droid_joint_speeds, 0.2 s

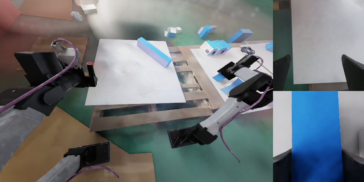R joints -49 144 118 -10 14 9, 407 -813 49, 35 -74 -57, -91 -42 1, 62. L joints -5 76 60 -21 2 2, 378 261 187, 79 -11 -60, -14 -99 0, 87. Camera 113 57 557, 39 -12 -91, -14 -99 7

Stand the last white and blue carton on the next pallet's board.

[0.00, 0.00, 0.02, -0.02, -0.03, 0.04, 0.01, 0.00, 0.00, 0.00, 0.00, 0.00, 0.00, 0.00]
